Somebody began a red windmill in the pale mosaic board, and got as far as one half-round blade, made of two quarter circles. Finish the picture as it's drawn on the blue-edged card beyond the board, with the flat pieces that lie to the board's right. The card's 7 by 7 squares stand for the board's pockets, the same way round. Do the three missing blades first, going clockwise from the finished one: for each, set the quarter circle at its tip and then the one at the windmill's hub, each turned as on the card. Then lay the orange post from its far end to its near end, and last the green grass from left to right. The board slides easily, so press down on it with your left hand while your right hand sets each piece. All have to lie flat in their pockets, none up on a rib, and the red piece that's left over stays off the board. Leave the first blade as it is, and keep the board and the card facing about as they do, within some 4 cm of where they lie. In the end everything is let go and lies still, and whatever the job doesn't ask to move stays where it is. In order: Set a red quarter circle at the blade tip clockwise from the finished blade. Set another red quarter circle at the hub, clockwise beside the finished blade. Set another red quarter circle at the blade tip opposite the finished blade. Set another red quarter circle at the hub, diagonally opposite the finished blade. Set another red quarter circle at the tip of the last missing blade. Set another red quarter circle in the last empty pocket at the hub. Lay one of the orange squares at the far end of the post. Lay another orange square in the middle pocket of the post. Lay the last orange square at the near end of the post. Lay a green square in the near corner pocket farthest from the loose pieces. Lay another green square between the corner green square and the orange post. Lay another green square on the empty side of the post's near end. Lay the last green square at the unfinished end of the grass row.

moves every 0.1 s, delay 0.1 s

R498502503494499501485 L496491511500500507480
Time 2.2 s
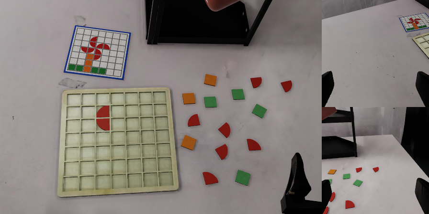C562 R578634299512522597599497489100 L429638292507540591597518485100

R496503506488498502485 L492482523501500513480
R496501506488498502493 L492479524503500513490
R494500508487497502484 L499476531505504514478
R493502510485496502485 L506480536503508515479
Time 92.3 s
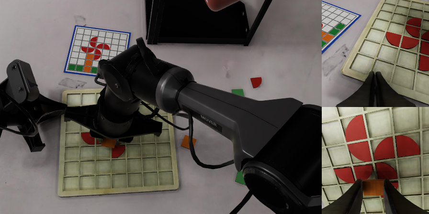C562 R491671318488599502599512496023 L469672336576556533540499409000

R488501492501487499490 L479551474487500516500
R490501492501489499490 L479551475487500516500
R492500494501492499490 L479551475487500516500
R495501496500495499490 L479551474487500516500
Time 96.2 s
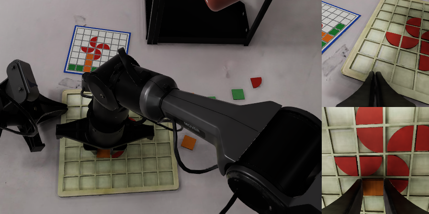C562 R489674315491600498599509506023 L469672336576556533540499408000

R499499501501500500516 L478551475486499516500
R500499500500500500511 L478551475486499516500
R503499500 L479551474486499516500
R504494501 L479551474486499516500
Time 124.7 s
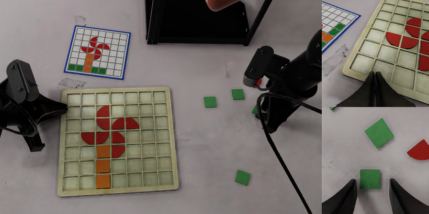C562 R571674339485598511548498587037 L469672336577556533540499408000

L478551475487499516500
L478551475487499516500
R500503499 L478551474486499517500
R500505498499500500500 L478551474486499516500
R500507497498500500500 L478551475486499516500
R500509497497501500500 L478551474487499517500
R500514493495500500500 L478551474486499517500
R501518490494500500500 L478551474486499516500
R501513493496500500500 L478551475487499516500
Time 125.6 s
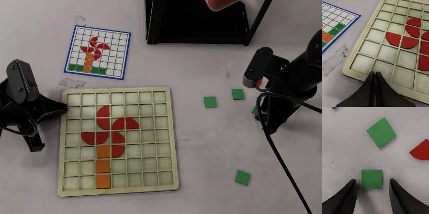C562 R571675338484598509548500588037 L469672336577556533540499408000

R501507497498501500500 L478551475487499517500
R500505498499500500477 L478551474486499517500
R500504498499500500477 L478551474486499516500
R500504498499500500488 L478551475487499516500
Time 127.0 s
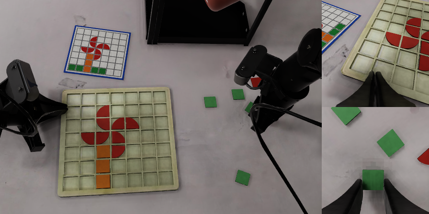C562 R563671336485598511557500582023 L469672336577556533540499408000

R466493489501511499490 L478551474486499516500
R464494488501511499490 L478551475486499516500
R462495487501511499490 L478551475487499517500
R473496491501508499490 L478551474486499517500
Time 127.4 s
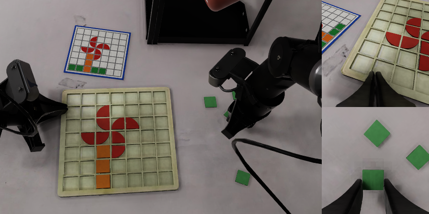C562 R551669331488599511567500574023 L469672336577556533540499408000

R473497490501508499490 L478551474486499517500
R470497489500509499490 L478551475487499516500
R463496486500510499490 L478551475487499516500
R472497490500507500490 L478551474486499517500
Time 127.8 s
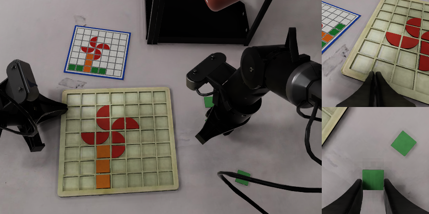C562 R541669326490599511574500567023 L469672336577556533540499408000

R472496489500508500490 L478551474486499516500
R469496488500508499490 L478551475487499516500
R462495486499510499490 L478551475487499517500
R471495491500507500490 L478551474486499517500
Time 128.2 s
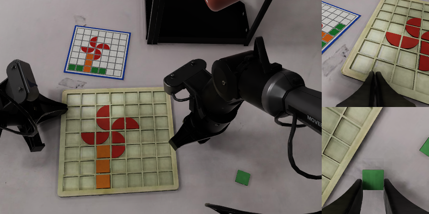C562 R530668321491599511580501560023 L469672336577555533540499408000

R472497490499508499490 L478551474486499516500
R469499487499509499490 L478551475486499516500
R463500484498511498490 L478551474486499517500
R473502488498507498490 L478551474487499517500
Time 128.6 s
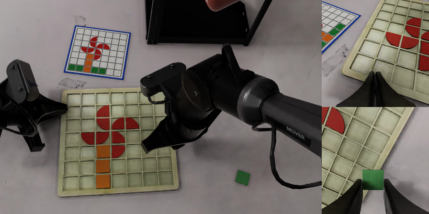C562 R520667317492599510586502552023 L469672336577555533540499408000

R473502488498507498490 L478551475487499516500
R470503486498508497490 L478551474486499517500
R464502484498510497490 L478551474486499516500
R474503488498507498490 L478551475486499516500
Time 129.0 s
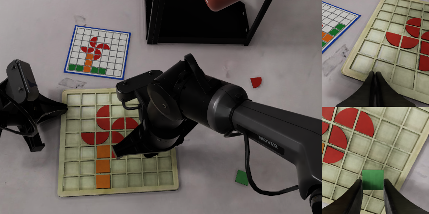C562 R509667312494599509590502543023 L469672336577555533540499408000

R474503488498508497490 L478551475487499517500
R470504486498509497490 L478551474487499517500
R463504483498511497490 L478551474486499516500
R474503487499507497490 L478551474486499516500
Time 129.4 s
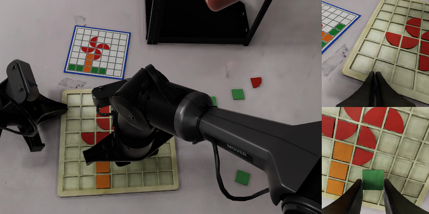C562 R499667307496600506594501534023 L469672336577555533540499408000

R475504488499507497490 L478551475486499517500
R472505487498508496490 L478551474487499517500
R466506484498510495490 L478551475486499516500
R475505487499507496490 L478551474486499517500
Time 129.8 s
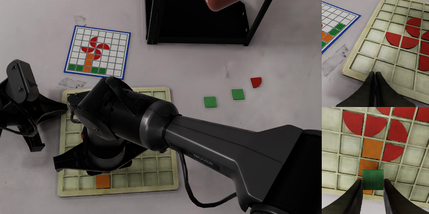C562 R489668303499600504597500525023 L469672336577555533540499408000

R479505488499508496490 L478551475487499517500
R480506490499508496490 L478551475486499516500
R480506491500509496490 L478551474486499516500
R485506492500507496490 L478551474487499517500
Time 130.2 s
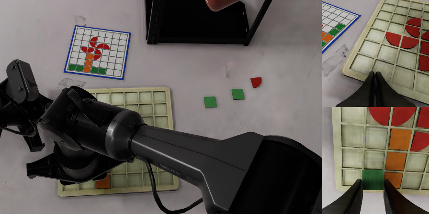C562 R481669299502600502599497516023 L469672336577555533540499408000

R488506492500505496490 L478551474487499517500
R490506493500504496490 L478552474486499517500
R492506495500503496490 L478551474486499516500
R493506496501503497490 L478551474486499516500
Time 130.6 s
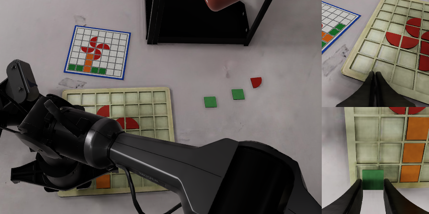C562 R477670296505600501599495511023 L469672336577555533540499408000

R497507497501501497490 L478551475486499517500
R500509498500501497490 L478551474487499517500
R502510499500500496490 L478551474486499516500
R503510499500500496490 L478551474486499517500
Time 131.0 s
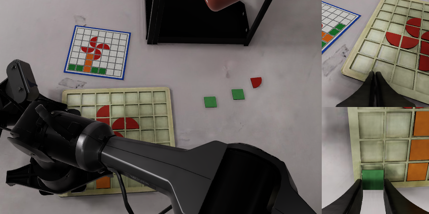C562 R476672295507600500599493509023 L469672336577555533540499408000

R502507499501500497490 L478551475487499517500
R501504500 L478551475486499516500
R501503500 L478551474486499517500
R501503500 L478551474487499517500
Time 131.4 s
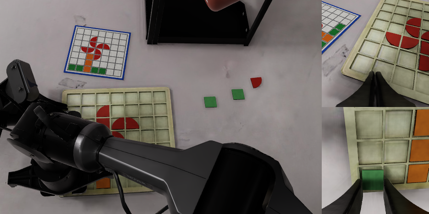C562 R477673295508600500599492509023 L469672336577555533540499408000

R501503500 L478551475486499516500
R501503500 L478551474486499517500
R501503500 L478551475487499517500
R501502500 L478551475486499516500
R501502500 L478551474486499516500
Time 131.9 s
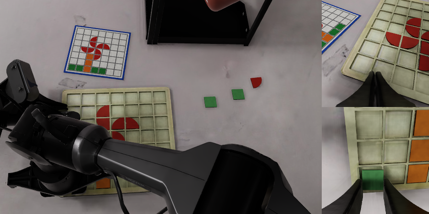C562 R477674295509600501599491509023 L469672336577555533540499408000

R501502500 L478551475487499517500
L478551474487499517500
L478551474486499516500
L478551474486499516500
R499502501499499500490 L478551475487499517500
R498502502 L478551474487499517500
R495502504500498501490 L478551474486499516500
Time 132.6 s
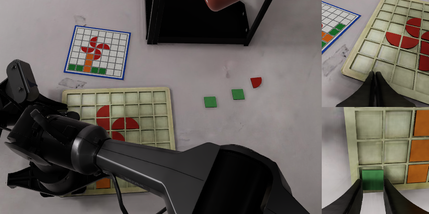C562 R477674295509600501599491509023 L469672336577555533540499408000

R493501505500499503490 L478551474486499516500
R494501504 L478551475486499517500
R493500506501499503490 L478551474486499517500
R493499507502500504490 L478551475486499516500
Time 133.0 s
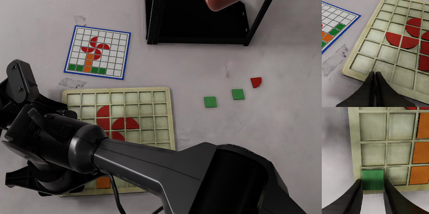C562 R476674296509600501599491510023 L469672336577555533540499408000

R492499507502500504490 L478551475487499516500
R491498510503500505490 L478551475487499517500
R490497513504500506490 L478551474486499517500
R491497512503500506490 L478551474486499516500
R491497512503500505490 L478551475487499516500
R491497511503500505490 L478551475487499517500
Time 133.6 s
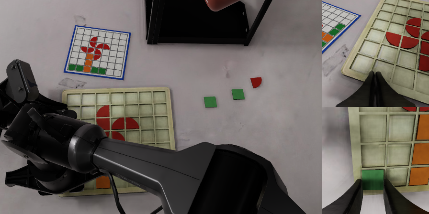C562 R476674296510600501599490510023 L469672336577555533540499408000

R491497511503500505490 L478551474486499517500
R491497511503500506490 L478551474486499516500
R491497511503500506490 L478551474486499516500
R491497511503500506490 L478551474487499517500
R491497510503500505490 L478551475487499517500
R496498504501500502516 L478551474486499517500
R501499499500500499516 L478551474486499516500
R501498498500500499510 L478551475487499516500
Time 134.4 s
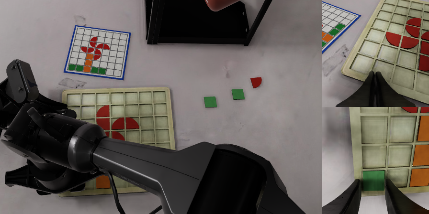C562 R475674297508600502599492510037 L469672336577555533540499408000

R504498495 L478551475486499517500
R504492496 L478551474486499517500
R504487496499499500500 L478551475486499516500
R511485503501499501500 L478551474486499516500
R519483509503500502500 L478551475487499517500
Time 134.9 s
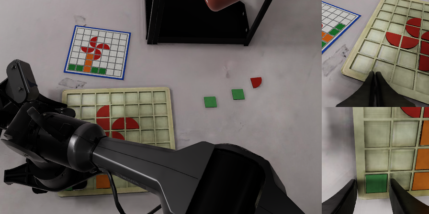C562 R475673297508600503599492511037 L469672336577555533540499408000

R530483516504500503500 L478551474487499517500
R535485521504500503500 L478551474486499516500
R532487518503499503500 L478551474486499517500
R533489518503499502500 L478551475487499517500
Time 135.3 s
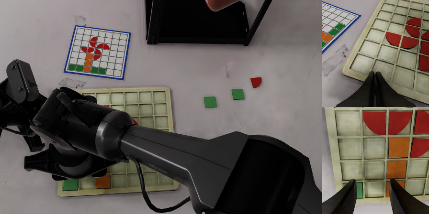C562 R485670305505600507599495509037 L469672336577555533540499408000

R535491518504499502500 L478551474486499516500
R538491520504499502500 L478551474486499517500
R539492521504499502500 L478551475487499517500
R539493522503499501500 L478551475487499516500
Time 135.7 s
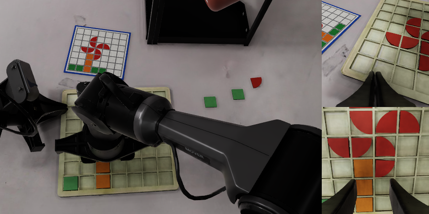C562 R496669313502599511600497509037 L469672336577555533540499408000

R539493521503499501500 L478551474486499517500
R527494512 L478551474486499517500
R527494512502499501500 L478551474486499516500
R530495514503499501500 L478551474486499516500
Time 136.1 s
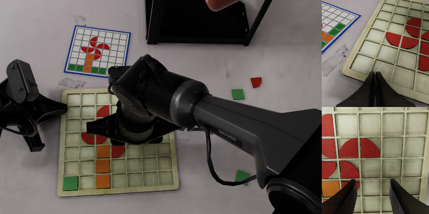C562 R505669320500599513600498509037 L469672336577555533540499408000

R537495518503499501500 L478551474486499517500
R539496519 L478551474487499517500
R539497519503499501500 L478551475487499516500
R538497519 L478551474486499517500
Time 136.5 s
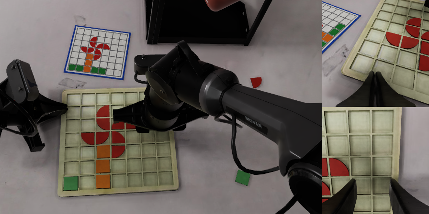C562 R518670328499599517600499510037 L469672336577555533540499408000

R525497510 L478551474486499517500
R525497510501499501500 L478551474486499516500
R528499511 L478551475487499516500
R532500514501500501500 L478551475487499517500
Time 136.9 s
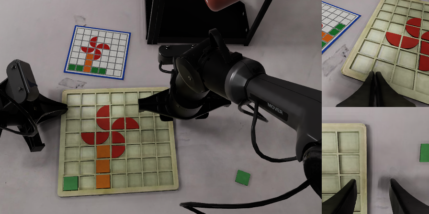C562 R527670334499598519599499511037 L469672336577555533540499408000

R524499509 L478551474486499517500
R520501506 L478551474486499516500
R517502504 L478551474486499516500
R517504503499500501500 L478551475487499517500
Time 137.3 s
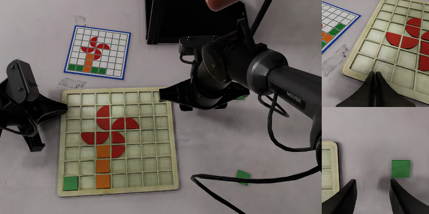C562 R535671340498598521599499511037 L469672336577555533540499408000

R515505502 L478551474487499517500
R511504500 L478551474486499517500
R508504498 L478551474486499516500
R507504497 L478551474486499516500
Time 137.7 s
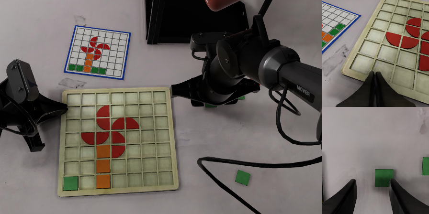C562 R540672342498598522599499511037 L469672336577555533540499408000

R506504497 L478551475487499517500
R506505497 L478551474486499517500
R506505496497501501500 L478551474486499517500
R504503496497501501500 L478551475487499516500
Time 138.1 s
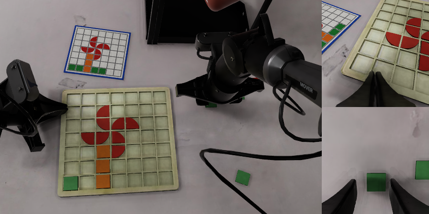C562 R543673344498598522599499511037 L469672336577555533540499408000

R501502494 L478551475487499516500
R499500494 L478551474486499517500
R498500494 L478551474486499517500
R498500494 L478551475486499516500
R498499494 L478551474487499516500
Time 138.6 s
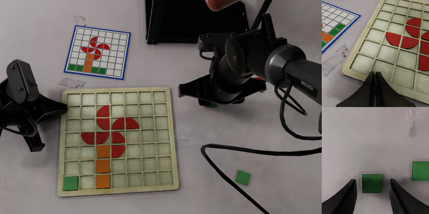C562 R543674344498598521599500511037 L469672336577555533540499408000

R499500495 L478551474487499517500
R500500495 L478551474486499517500
R500500496 L478552474486499516500
R500499497 L478551475486499516500
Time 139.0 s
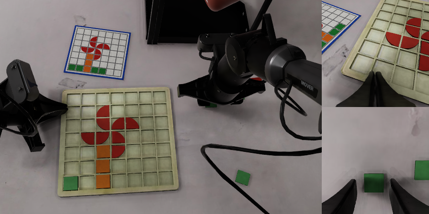C562 R543674343497598520599501510037 L469672336577555533540499408000

R500499498 L478551474487499517500
L478551474487499517500
L478551474486499517500
L478551474486499516500
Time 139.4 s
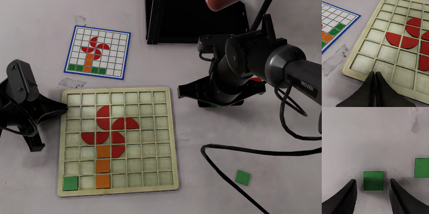C562 R543674342498598519599501510037 L469672336577555533540499408000

L478551475486499516500
R500500500 L478551475486499517500
R500502499 L478551474487499517500
R500504499499500500500 L478551475486499516500
R500505498 L478551474486499517500
R502511495496500499500 L478551475487499517500
R503517490494500498500 L478551474486499516500
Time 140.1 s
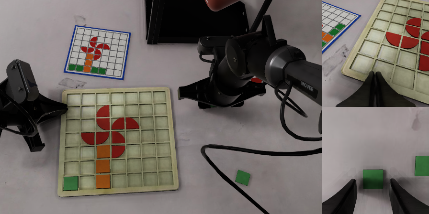C562 R543675342498598519599501510037 L469672336577555533540499408000

R502513493496500498500 L478551474486499517500
R501506499499500499500 L478551475487499517500
R500504500499500500476 L478551474487499516500
R500503500499500500476 L478552474486499517500
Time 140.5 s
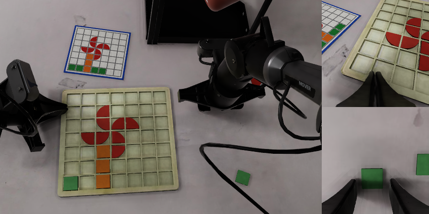C562 R543676341498599517600500510026 L469672336577555533540499408000

R500503500499500500488 L478551474486499517500
R500503500500500500492 L478551474486499516500
R500502501500500500492 L478551474487499516500
R500501502500500500492 L478551474487499517500
R499495503502500500490 L478551474486499517500
R498490506504500501490 L478551474486499516500
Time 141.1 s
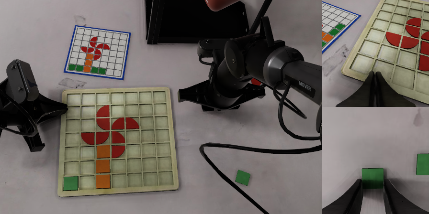C562 R543676341498599517600500510023 L469672336577555533540499408000

R490486501503500501490 L478551474486499517500
R482484494 L478551474487499517500
R473486486 L478551474486499516500
R466487481 L478551474486499517500
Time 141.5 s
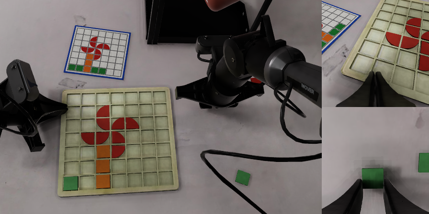C562 R539672340497598519600502509023 L469672336577555533540499408000

R472491483500500499490 L478551475486499517500
R472493482 L478551474486499516500
R470494480499500498490 L478551474487499516500
R469494479499500499490 L478551475487499517500
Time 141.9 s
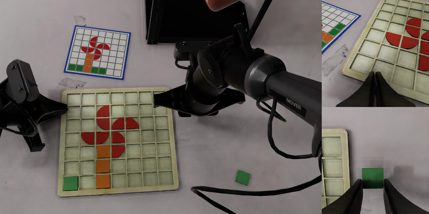C562 R529669333497598518600501509023 L469672336577555533540499408000

R467494478498500499490 L478551474486499517500
R466493478 L478551474486499516500
R466493480499500499490 L478551474486499516500
R466494480499500499490 L478551474486499517500
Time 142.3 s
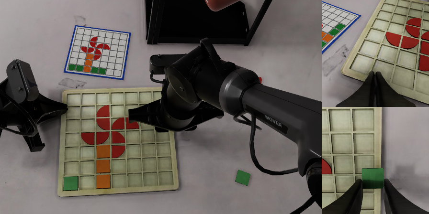C562 R518669324498599515600500510023 L469672336577555533540499408000

R464495479498500499490 L478551474486499517500
R466498479 L478551474486499516500
R466501478497501498490 L478551475487499516500
R466503477496501498490 L478551475487499517500
